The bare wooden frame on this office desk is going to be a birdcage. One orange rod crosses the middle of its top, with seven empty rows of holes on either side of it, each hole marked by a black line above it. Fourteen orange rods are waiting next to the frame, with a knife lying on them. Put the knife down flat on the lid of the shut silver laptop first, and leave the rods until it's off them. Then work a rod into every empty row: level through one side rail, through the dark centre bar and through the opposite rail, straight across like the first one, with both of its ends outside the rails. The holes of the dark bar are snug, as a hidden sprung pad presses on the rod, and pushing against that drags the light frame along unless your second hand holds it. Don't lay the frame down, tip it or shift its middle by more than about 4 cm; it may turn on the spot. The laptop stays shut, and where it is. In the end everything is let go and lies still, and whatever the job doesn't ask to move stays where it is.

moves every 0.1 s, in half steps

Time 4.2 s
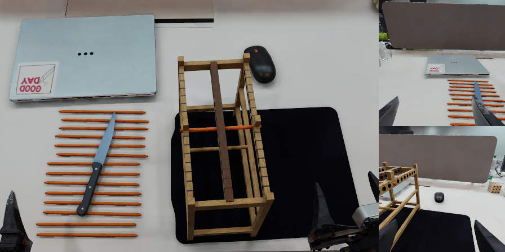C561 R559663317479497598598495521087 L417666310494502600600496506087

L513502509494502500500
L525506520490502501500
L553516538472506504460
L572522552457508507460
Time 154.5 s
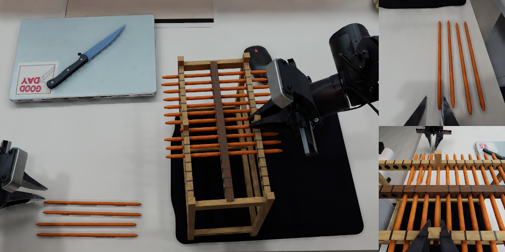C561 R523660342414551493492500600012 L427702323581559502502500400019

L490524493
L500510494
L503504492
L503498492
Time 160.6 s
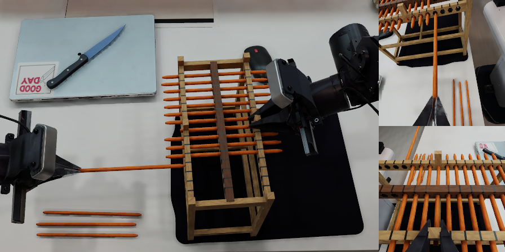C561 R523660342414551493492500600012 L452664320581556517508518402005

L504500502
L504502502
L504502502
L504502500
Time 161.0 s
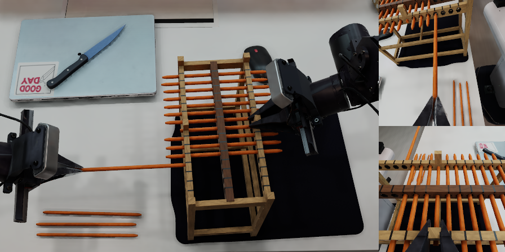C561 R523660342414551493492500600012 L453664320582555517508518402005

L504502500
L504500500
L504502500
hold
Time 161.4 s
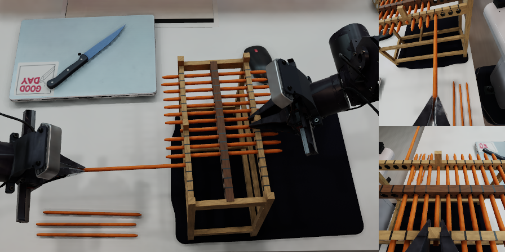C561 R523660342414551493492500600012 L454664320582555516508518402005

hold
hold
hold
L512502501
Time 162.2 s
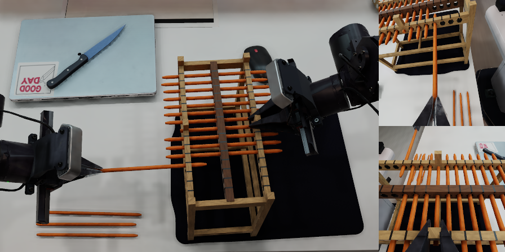C561 R523660342414551493492500600012 L462664320581555517508519402005

L542502505
L538502507
L538502507
L542502507
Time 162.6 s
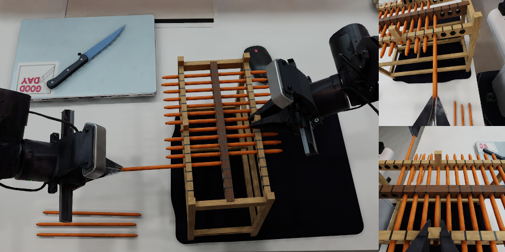C561 R523660342414551493492500600012 L470664320581556518509518402005

L546500508
L552500506
L556500506
L558502508
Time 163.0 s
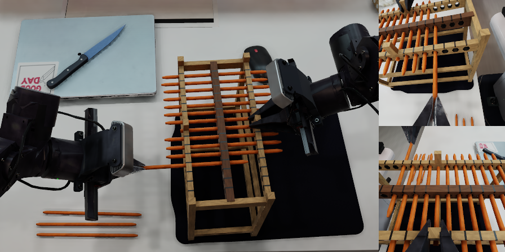C561 R523660342414551493492500600012 L479664321581556518509518402005

L558502508
L558498508
L558498508
L548498508
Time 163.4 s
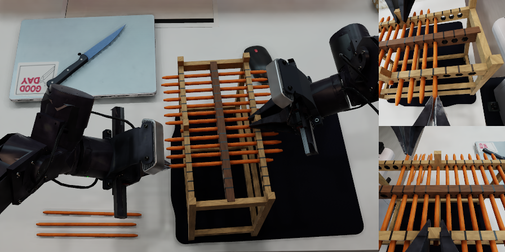C561 R523660342414551493492500600012 L489664322580557518509517402005

L536500507
L520500506
L510500505
L506500504
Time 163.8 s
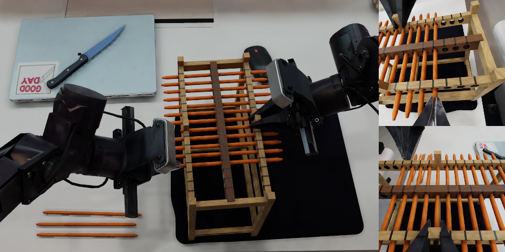C561 R523660342414551493492500600012 L492664322581557518509517402005

L506500504
L506500504
L506500504
L504500502
hold
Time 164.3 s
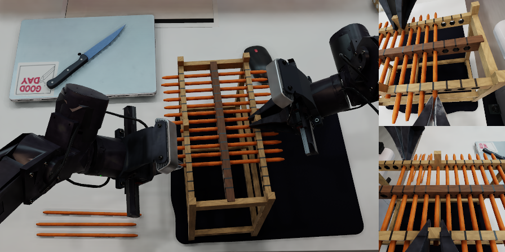C561 R523660342414551493492500600012 L493664322581556518509518402005

hold
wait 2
L500500502500498500514
L498500502500498500507
hold
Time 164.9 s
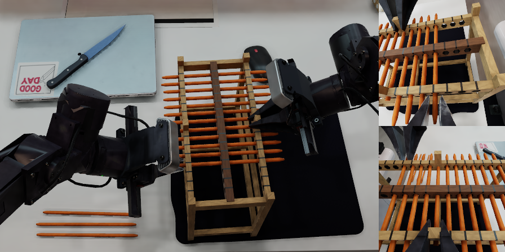C561 R523660342414551493492500600012 L493664323581556518509518402013

hold
hold
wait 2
L484498499
L468498498
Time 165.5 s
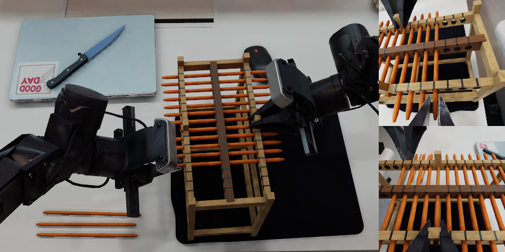C561 R523660342414551493492500600012 L491664323580557519511518402012

L437508491498502500500
L415518485496506500500
L393540484490508499508
L383554479486512499508
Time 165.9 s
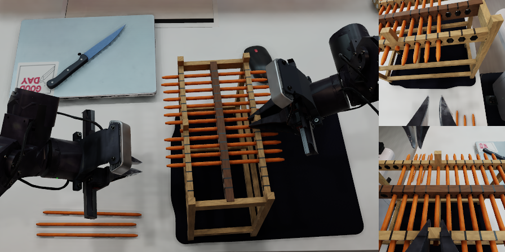C561 R523660342414551493492500600012 L473669323580558518511515402017

L381568477482514499500
L384572475482516497500
L387570477484516495500
L389568477486516495500
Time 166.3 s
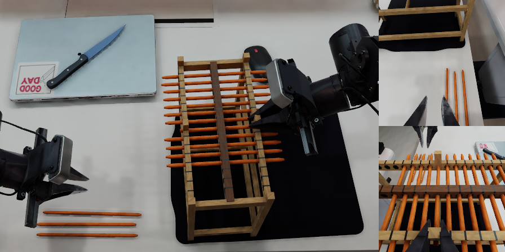C561 R523660342414551493492500600012 L449684320580560506506502400019

L395572478490514493500
L399576480494510496500
L419570482498508498500
L439562485500506498500
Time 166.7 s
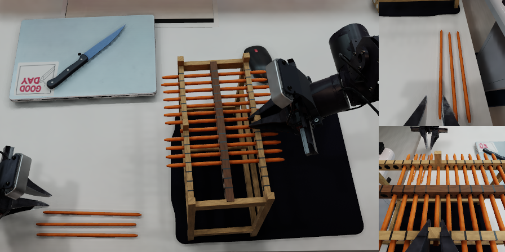C561 R523660342414551493492500600012 L430699318581559502503499400019

L467544489
L487532493
L498514496
L502504496
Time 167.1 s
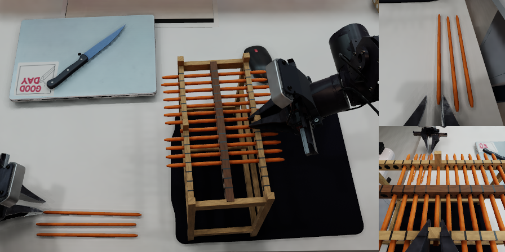C561 R523660342414551493492500600012 L427704318581559501502500400019

L504498494
L504496494
L504496494
L504496494
L502498494
L502498496
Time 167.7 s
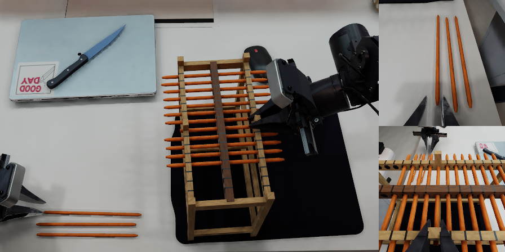C561 R523660342414551493492500600012 L427704317581558500501499400019

hold
hold
hold
L508506501500500500495
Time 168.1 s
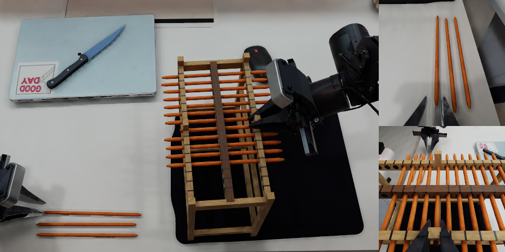C561 R523660342414551493492500600012 L427704317582558500501499400018

L514514499500502500495
L518524501
L518532503
L512530505
